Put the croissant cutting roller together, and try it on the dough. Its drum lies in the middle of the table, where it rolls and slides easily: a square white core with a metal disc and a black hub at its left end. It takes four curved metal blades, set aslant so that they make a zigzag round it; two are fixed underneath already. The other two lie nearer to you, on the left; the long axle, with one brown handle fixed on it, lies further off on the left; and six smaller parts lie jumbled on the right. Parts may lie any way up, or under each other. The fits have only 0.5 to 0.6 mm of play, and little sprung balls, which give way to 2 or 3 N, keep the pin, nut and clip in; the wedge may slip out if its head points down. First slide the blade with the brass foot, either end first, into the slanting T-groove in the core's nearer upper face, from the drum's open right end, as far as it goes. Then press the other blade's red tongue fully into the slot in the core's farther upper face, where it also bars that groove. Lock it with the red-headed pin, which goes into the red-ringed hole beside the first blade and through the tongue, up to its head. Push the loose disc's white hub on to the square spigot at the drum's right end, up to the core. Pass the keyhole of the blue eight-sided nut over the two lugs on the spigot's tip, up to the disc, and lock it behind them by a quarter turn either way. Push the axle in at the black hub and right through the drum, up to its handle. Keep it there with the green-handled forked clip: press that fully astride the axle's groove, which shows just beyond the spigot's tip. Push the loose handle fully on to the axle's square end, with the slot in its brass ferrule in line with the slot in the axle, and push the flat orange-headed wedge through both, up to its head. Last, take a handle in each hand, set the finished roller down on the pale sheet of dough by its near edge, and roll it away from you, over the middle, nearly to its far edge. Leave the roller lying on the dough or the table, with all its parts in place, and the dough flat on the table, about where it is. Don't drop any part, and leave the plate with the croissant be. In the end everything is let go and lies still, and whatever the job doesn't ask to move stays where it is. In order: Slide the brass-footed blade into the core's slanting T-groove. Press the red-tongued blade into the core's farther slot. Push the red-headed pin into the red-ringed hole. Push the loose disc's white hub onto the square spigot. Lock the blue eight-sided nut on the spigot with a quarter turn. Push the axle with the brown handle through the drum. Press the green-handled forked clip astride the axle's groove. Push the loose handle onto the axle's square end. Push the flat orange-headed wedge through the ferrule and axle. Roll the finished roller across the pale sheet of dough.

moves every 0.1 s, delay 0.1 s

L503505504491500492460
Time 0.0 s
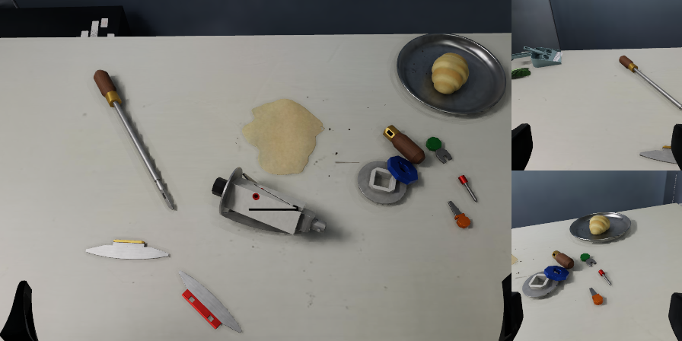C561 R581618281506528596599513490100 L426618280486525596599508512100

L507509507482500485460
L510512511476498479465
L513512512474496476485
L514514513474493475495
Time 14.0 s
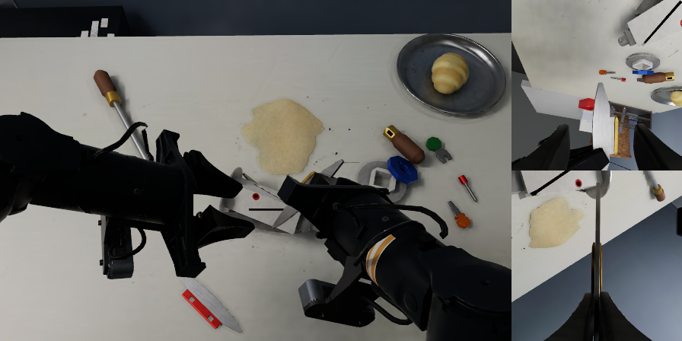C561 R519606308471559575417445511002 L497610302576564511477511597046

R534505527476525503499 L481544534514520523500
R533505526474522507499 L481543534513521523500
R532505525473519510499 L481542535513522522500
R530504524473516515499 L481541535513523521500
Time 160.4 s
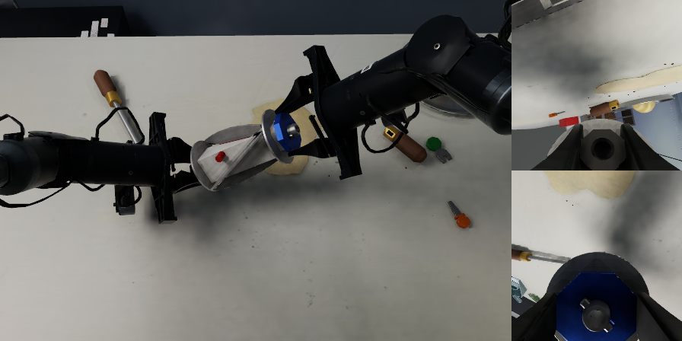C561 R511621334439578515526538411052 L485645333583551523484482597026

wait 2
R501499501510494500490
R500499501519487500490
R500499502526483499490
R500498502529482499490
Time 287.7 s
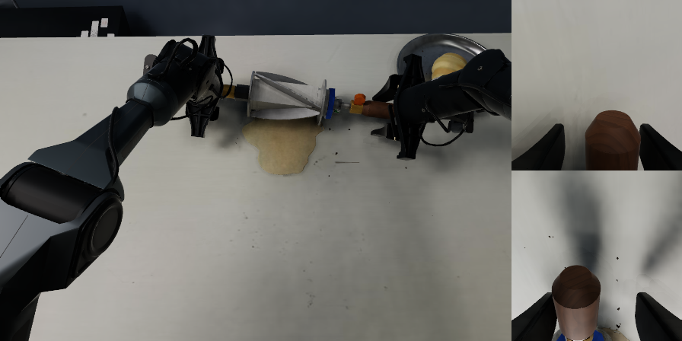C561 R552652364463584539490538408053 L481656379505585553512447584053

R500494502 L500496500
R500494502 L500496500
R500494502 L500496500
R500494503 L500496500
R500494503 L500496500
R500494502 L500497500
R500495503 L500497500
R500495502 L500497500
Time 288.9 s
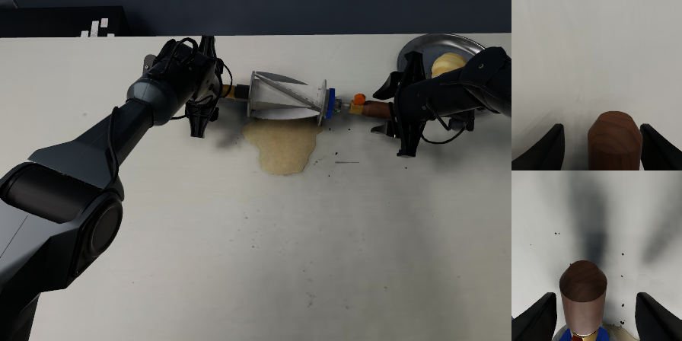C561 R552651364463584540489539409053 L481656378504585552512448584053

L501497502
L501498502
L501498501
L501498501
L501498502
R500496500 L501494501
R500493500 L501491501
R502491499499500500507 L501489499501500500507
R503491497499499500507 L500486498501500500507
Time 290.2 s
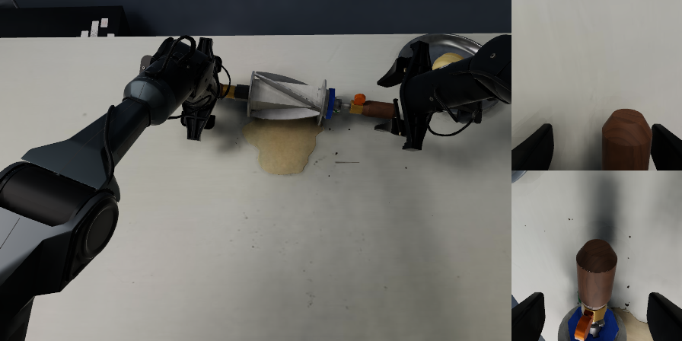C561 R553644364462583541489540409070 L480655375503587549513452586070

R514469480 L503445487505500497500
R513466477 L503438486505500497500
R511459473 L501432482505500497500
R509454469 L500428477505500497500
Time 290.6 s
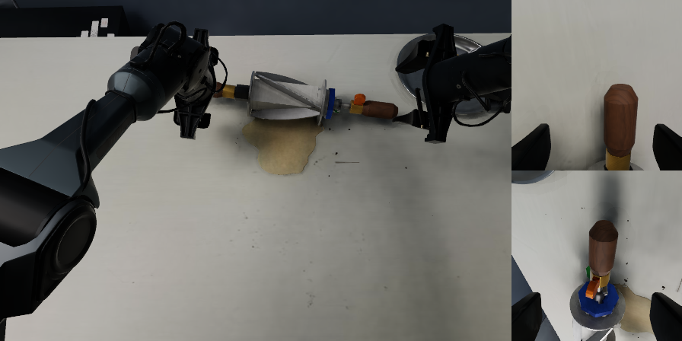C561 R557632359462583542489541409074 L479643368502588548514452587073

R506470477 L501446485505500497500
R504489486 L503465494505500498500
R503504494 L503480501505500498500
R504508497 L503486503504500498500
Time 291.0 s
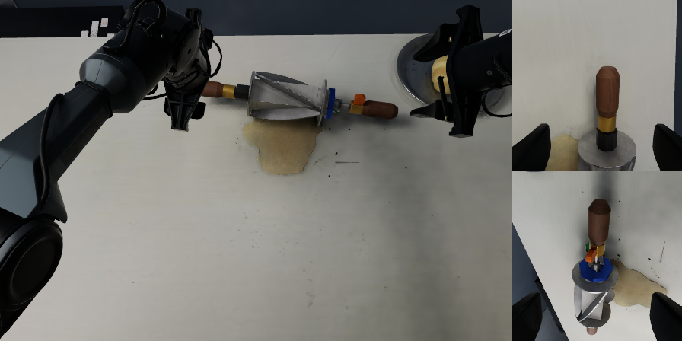C561 R558620353462583541490540409074 L479631363503587549513451586073

R503507497 L503485504505500498500
R503507497 L503483505505500498500
R502506497 L503485505505500498500
R502505498 L502489505504500498500
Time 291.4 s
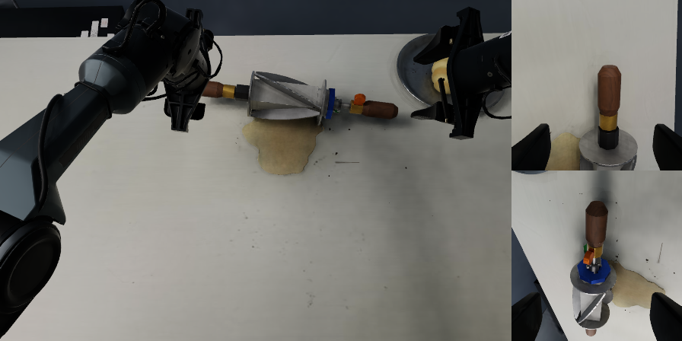C561 R558621352462583540490539409074 L479630362503587549513451586073

R501503499 L502492505503500499500
L501495504
L501497503
hold
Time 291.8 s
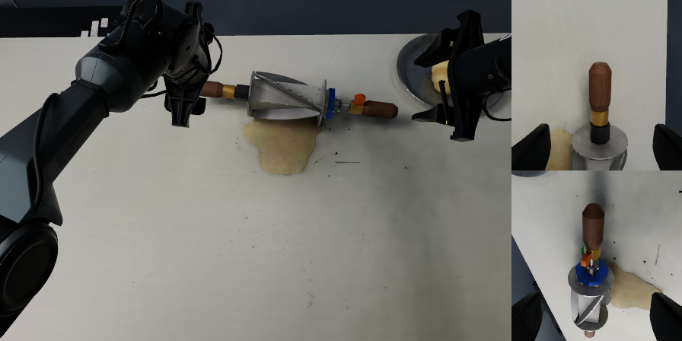C561 R559621352462584540489539408074 L479627363504586551512449585073

hold
hold
hold
hold
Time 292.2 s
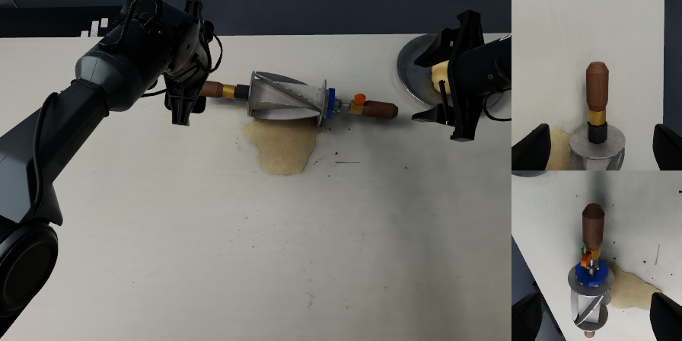C561 R559621352462584540489539408074 L480627364504585552512448585073

hold
hold
hold
hold
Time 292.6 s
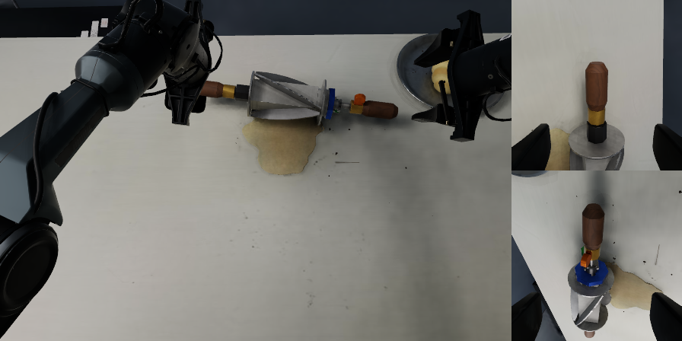C561 R559621352462584540489539408074 L480627364504585552512448585073

hold
hold
hold
hold
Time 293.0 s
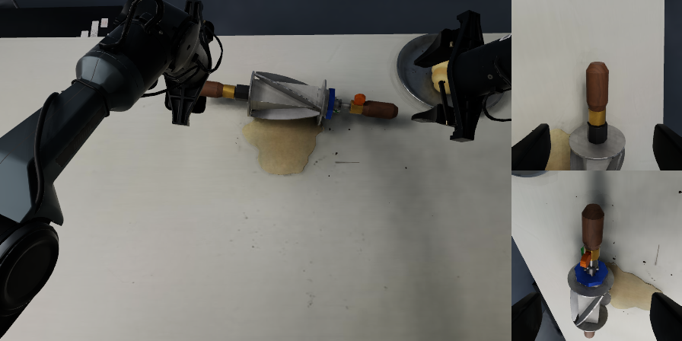C561 R559622352462584540489539408074 L480627364504586552512448585073

hold
hold
hold
hold
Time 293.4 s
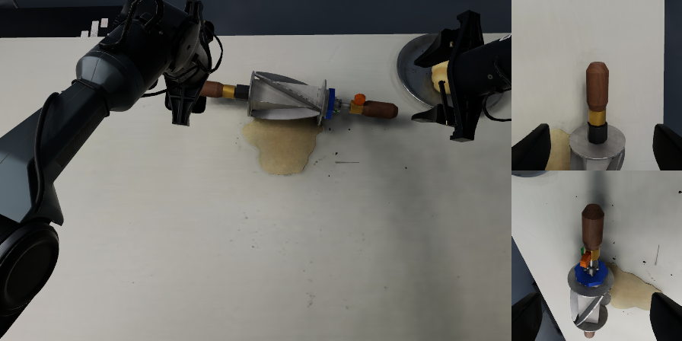C561 R559622352462584540489539408074 L480627364504586552513448585073

done
